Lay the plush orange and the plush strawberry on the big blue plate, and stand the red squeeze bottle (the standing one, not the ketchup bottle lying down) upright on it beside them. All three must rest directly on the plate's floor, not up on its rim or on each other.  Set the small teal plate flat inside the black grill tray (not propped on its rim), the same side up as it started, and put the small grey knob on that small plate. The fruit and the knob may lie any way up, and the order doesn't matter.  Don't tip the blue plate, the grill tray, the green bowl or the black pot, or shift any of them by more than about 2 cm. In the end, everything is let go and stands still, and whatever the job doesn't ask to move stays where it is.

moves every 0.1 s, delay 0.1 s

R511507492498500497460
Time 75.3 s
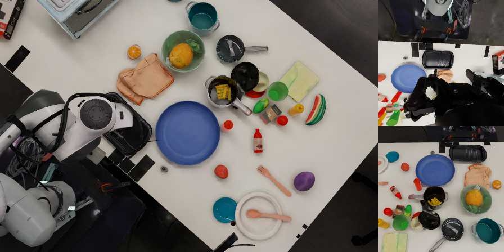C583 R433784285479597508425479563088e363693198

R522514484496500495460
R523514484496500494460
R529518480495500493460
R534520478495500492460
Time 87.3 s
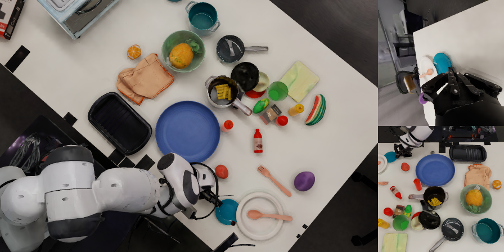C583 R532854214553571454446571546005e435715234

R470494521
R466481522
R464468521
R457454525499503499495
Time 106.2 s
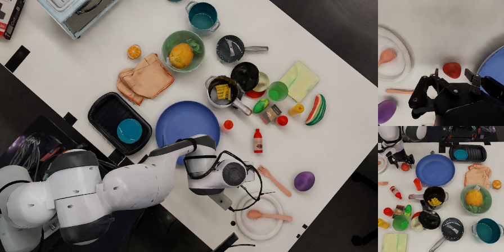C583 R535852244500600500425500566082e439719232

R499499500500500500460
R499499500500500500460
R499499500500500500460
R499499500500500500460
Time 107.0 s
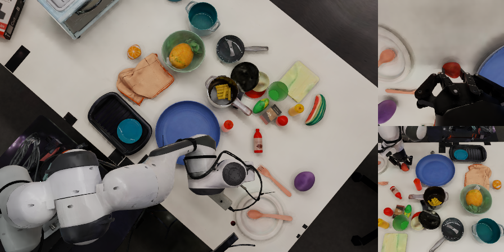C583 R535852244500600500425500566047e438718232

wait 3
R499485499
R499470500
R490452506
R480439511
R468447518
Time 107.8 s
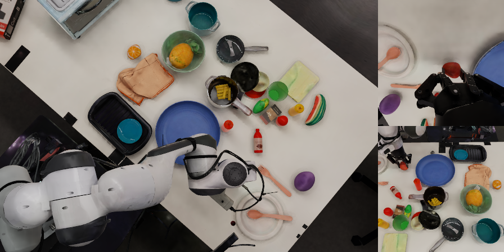C583 R536844246501600501425500566047e436715231

R458460524
R454474526498501502490
R451488527497501502490
R452495526497501502490
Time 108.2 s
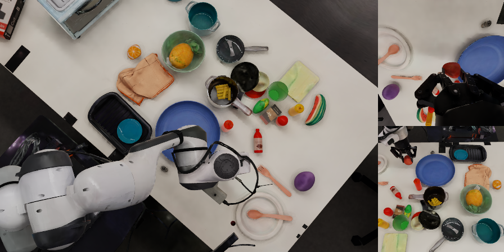C583 R527832254501600503424499565047e426707231

R455499525497502501490
R458505524497502499490
R460509523497502499490
R461513522497502499490
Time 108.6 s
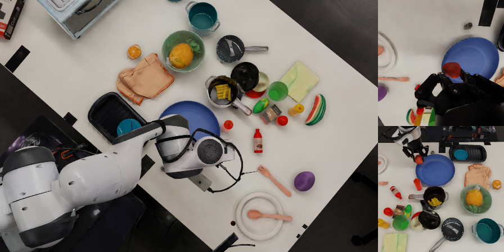C583 R514833263499600502424497565047e420703233

R469519517497502499490
R477522511497501498490
R485523506497501498490
R490522503497501499490
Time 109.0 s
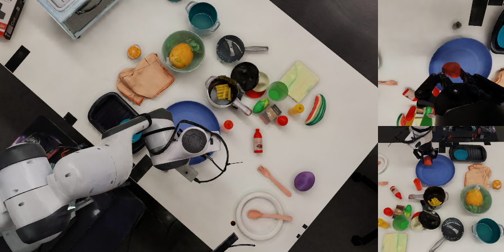C583 R505839269499600502424498565047e418702235

R495518502497502499490
R499517502498502499490
R502515501
R503515501
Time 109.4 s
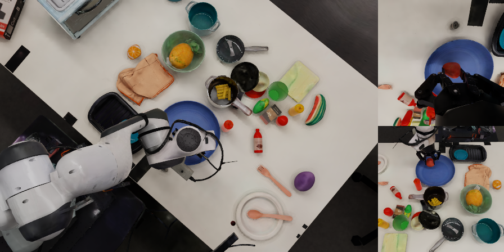C583 R502843270500600502424499565047e419703236

R503515501
R503514501
R503514501
R503513501
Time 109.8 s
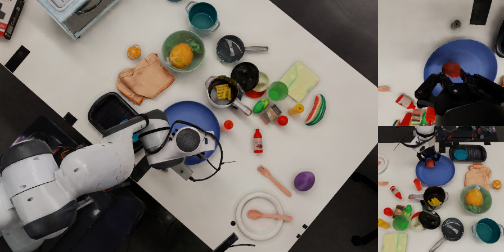C583 R502846270500600502424499565047e420704237

R503511502
R503508502
R503506502
R504504502
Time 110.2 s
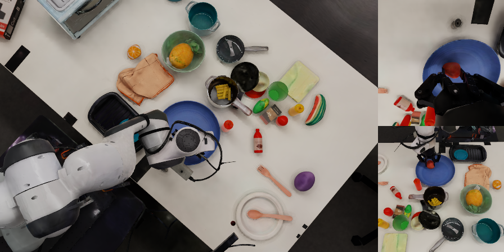C583 R502849270500600501424499565047e421705237

R504504502
R504504502
R504503501
R504502500
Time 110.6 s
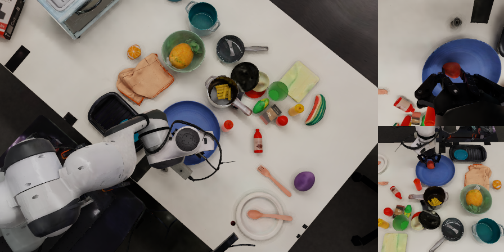C583 R502849270500600501425499566047e422705238

R504500499
R503500499
R502499499
hold
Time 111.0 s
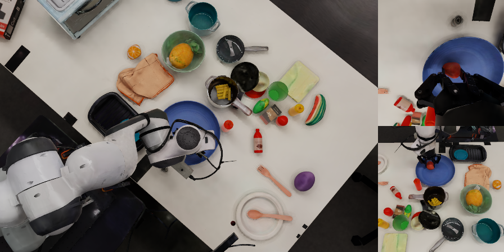C583 R503850270501600500425500566047e422706238

hold
hold
hold
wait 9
R500499500500500500530
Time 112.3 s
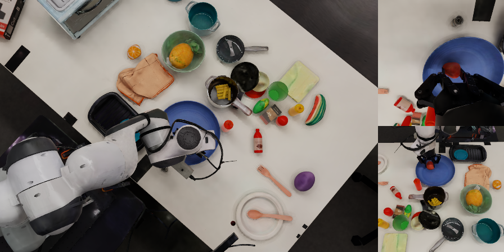C583 R503850270500600500425500566047e422706238

R500498500500500500530
R500498500500500500530
R500497500500500500522
R499482500500500500514
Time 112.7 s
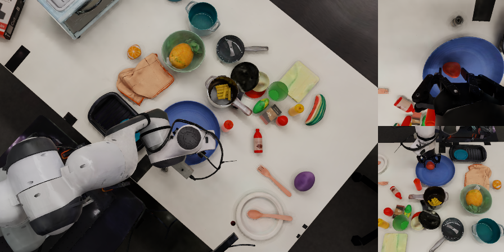C583 R503850270500600500425500566066e422706238

R498466501500500500505
R491451512500493500500
R484441523500486500500
R476451533500483500500
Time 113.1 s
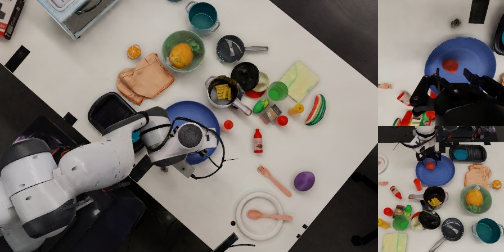C583 R503842272500600499423500564076e419703237

R472465538500482500500
R471479539501483500500
R476491528501486500500
R476497527500487500500
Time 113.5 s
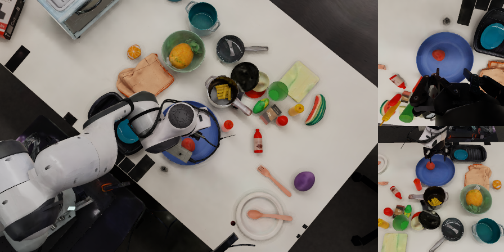C583 R497830284500600499414500551076e411699237

R475500528500487500500
R472500533500486500500
R476500528501489500500
R476500529501488500500
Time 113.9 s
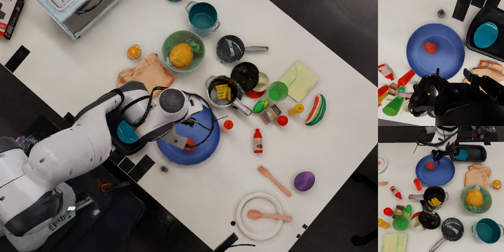C583 R490830294500600499409500541076e409698239

R477500530501487500500
R475500535500486500500
R479500529500488500500
R480500532501488500500
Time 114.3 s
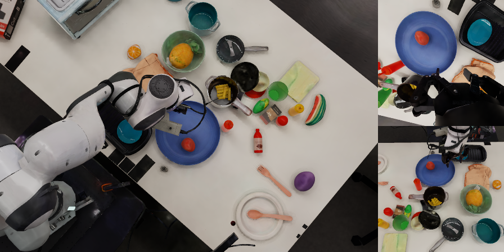C583 R483830304500600499405500531076e408698241

R481500534501488500500
R479501538501486500500
R483502532500488500500
R483504534500488501500
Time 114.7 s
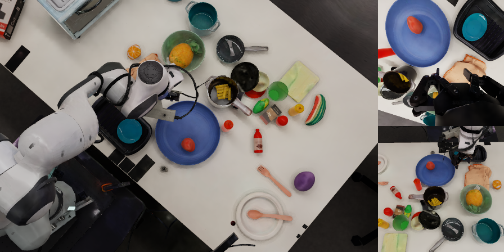C583 R476829314501600499402501520076e406699243

R483505537500488501500
R481505542500486501500
R484505535500488501500
R483505536501488501500
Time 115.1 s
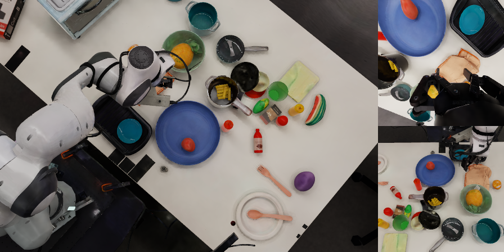C583 R470828324501600499400501510076e406700246

R483505538501487501500
R481505542500486501500
R484504536500488501500
R483505538500489501500
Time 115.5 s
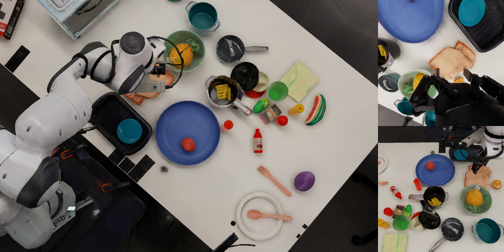C583 R464828334501600499400501499076e406702250

R483505539501489501500
R480505543501488501500
R484505536501490501500
R484506536500490501500
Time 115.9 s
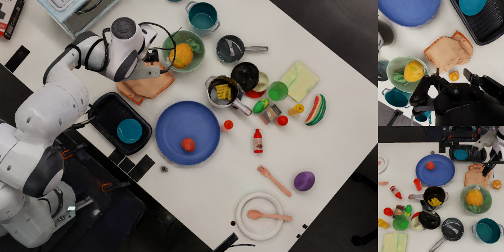C583 R458828344501600499401501489076e407704254

R486507534500490501500
R486507533500491501500
R487507530501491501500
R490507526501492501500
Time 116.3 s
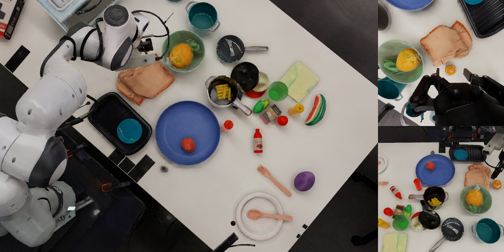C583 R453829353502600499402501482076e407706259

R494506518501494502500
R496507515500494502500
R496508513500493501500
R496509514500493501500
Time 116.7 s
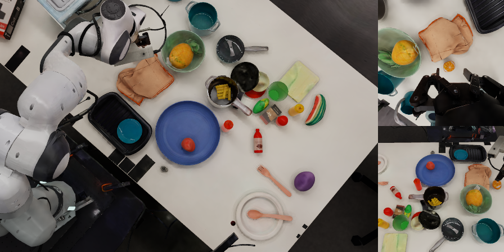C583 R451830357501600499403501478076e408708261

R494510514501492501500
R494510514501492502500
R494509514501492502500
R496508513501494501500
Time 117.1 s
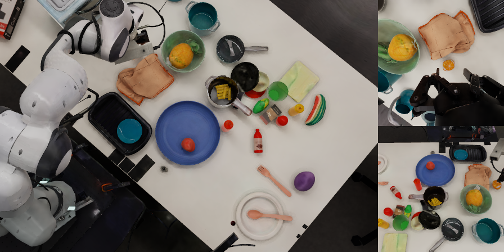C583 R450832359501600499404501472076e408710263

R497506510501495501500
R498505508501496501500
R498504507501497501500
R498503506501497501500
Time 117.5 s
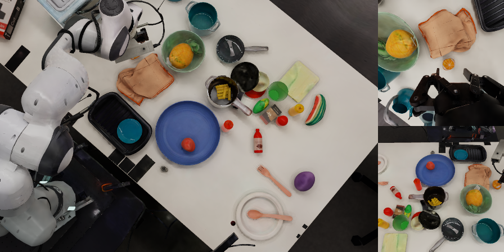C583 R449833360501600499405501470076e409711264

R498503506501497501500
R499503506
R499503504
R500502503
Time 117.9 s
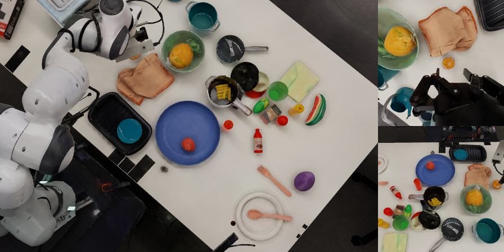C583 R449833362501600499405501468076e409711264

hold
hold
hold
hold
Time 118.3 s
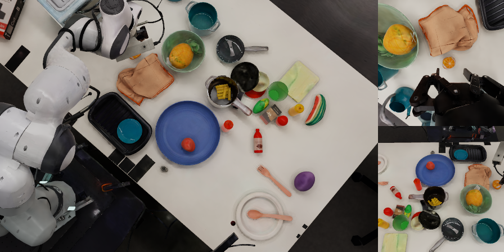C583 R449834362501600499406500467076e410712265

hold
R500512500500501500506
R500525501500500500506
R500524501
R501528502
R502527502
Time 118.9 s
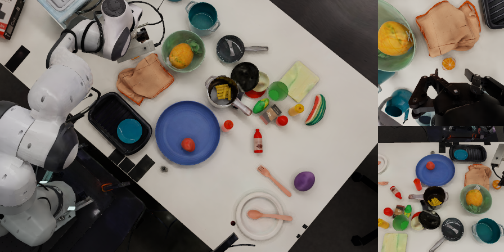C583 R448839362500600499406499467082e411714266

R503525502
R504522502
R505517502
R504514502
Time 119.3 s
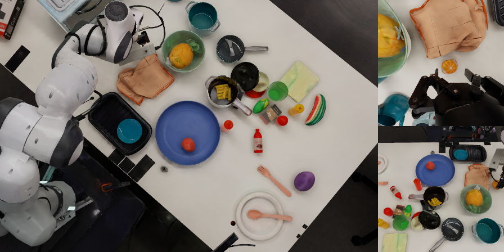C583 R448846362499600499406499467082e413717269

R504511502
R504511502
R504511502
R503511501
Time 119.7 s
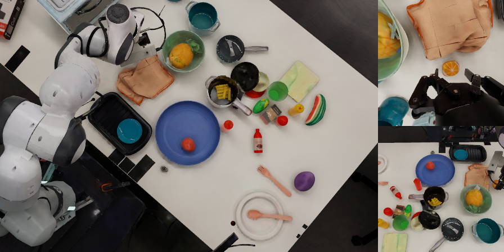C583 R448849362499600499406498466082e414719270

R503511501
R503508502
R503505502
R503503502
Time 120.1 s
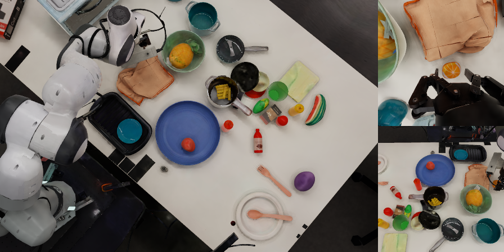C583 R448852362498600499406498466082e414720271

R503502502
R503501501
R502501501
hold
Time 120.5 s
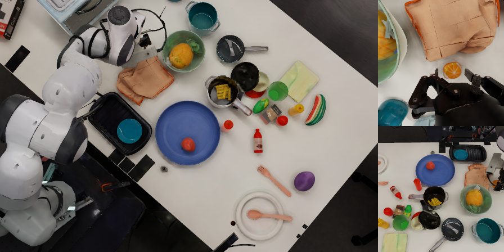C583 R449852362499600499406499466082e414721271

hold
hold
hold
hold
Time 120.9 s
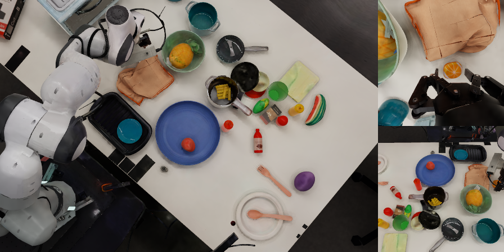C583 R449852363501600499406500467082e414721271

hold
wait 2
R499500500500500501460
R500500500500500500460
R500500500500500500460
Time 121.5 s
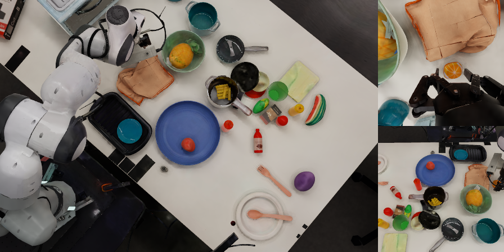C583 R449852363501600499405501467074e414721271

R499500500500500501460
R500500500500500501460
R499500500500500501460
R499501500500500501460
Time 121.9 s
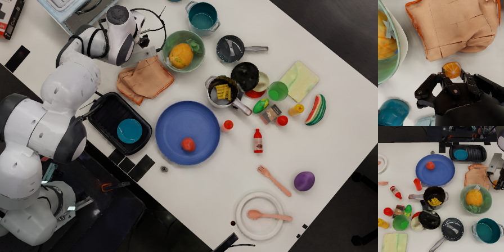C583 R449852363501600499405501467047e414721271

R499501500500500501460
R499501500500500501460
hold
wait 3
R500484498
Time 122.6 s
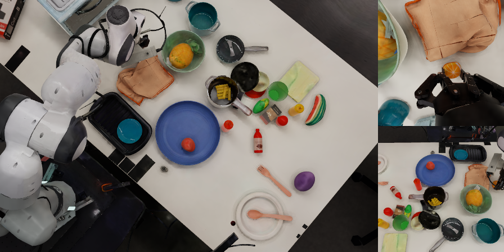C583 R449852363501600499405500467047e414721271

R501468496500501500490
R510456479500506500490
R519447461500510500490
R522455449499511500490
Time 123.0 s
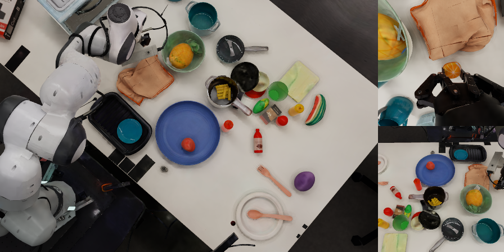C583 R451849363500600500405500469047e414719270

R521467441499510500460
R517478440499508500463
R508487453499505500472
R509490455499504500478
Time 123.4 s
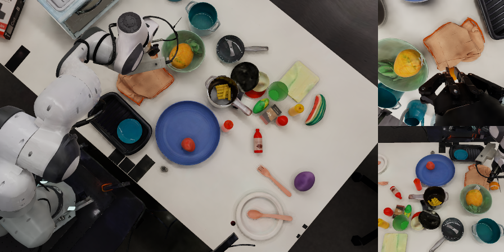C583 R460838352500600500402500480022e413711261

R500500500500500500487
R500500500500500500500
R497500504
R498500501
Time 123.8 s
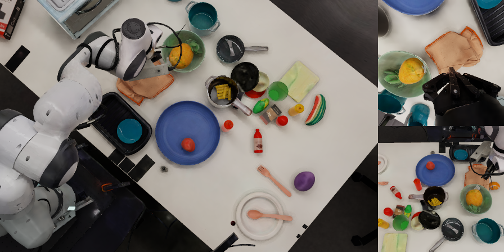C583 R463838346500600499401499483000e413710259

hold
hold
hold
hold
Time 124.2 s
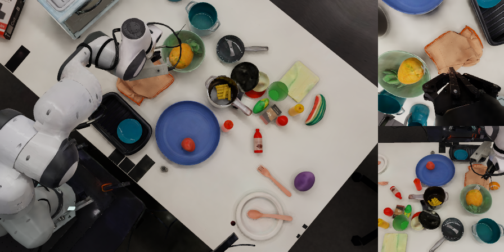C583 R462838346499600499401499483000e413710259

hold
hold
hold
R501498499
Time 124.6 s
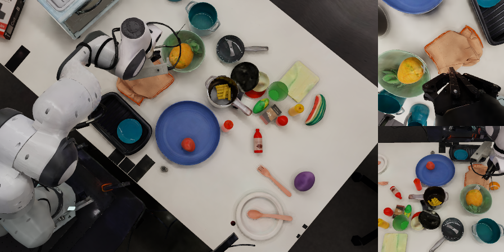C583 R462838346500600499401499483000e412710260

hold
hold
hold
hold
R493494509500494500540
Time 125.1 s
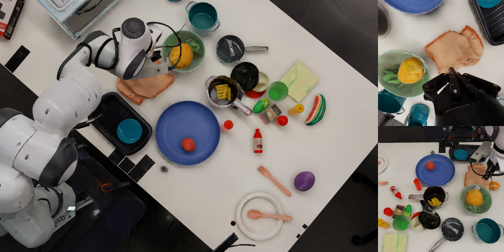C583 R462838346500600499402499483000e412710260

R486489519500489500540
R481486527500485500540
R479485528499485500540
R483488524499486500540
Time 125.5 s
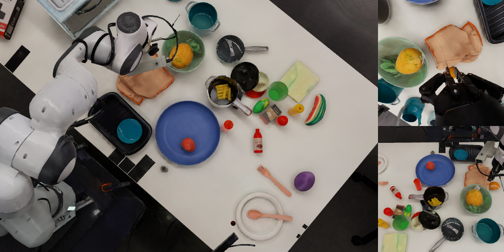C583 R459835352500600501404500473024e411710260

R489492518498489500540
R493496514498489500540
R496499511498489500537
R497502511498489500528
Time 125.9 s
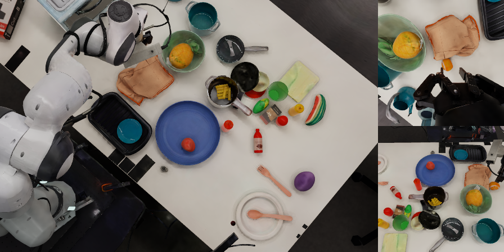C583 R454831358500600501408500461058e410710262

R498504510498490499520
R499505509498491499512
R500508508498491499500
R500511507498490499500
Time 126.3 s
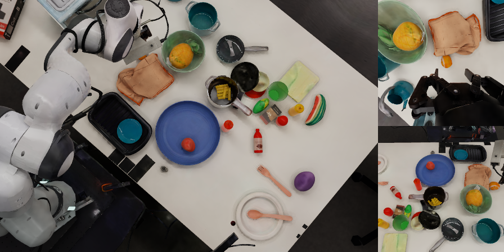C583 R452830360499600501411500454082e410710262

R501512506498490499500
R502511505498493499500
R503509504498496499500
R504507503
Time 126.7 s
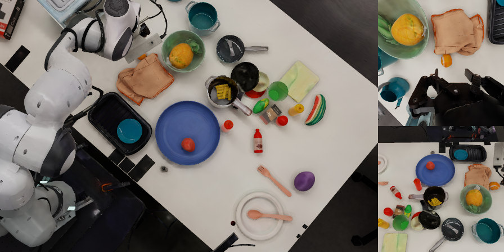C583 R451831361499600501416500446082e410711263

R504506503
R504505503
R503505502
R502505502
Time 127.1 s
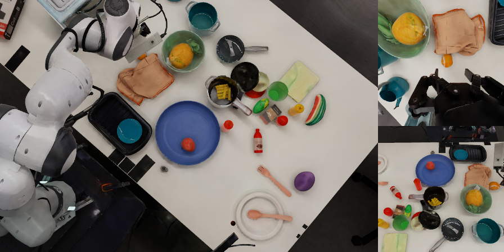C583 R452832362500600501417500445082e411712264

R502504501
R502502500
hold
hold
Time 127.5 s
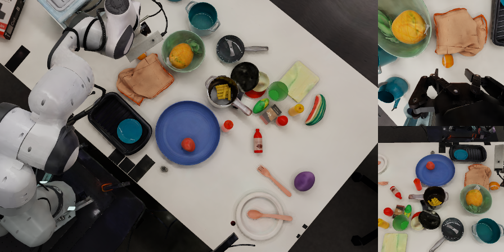C583 R452833362500600499417500444082e411713265

hold
hold
hold
hold
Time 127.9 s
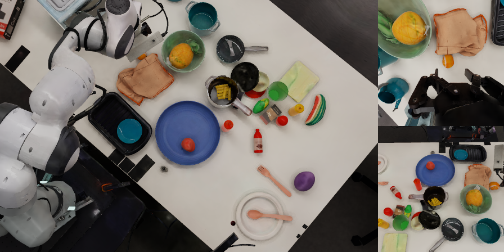C583 R452833362500600500417500444082e412713265

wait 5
R502512498
R504524497
R504523498
R504529499
R504530502
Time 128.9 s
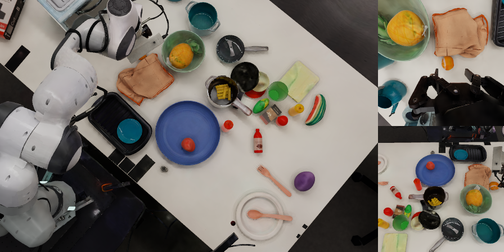C583 R453837361500600498417499444082e413715266

R504529503
R504527503
R503521504
R503517504
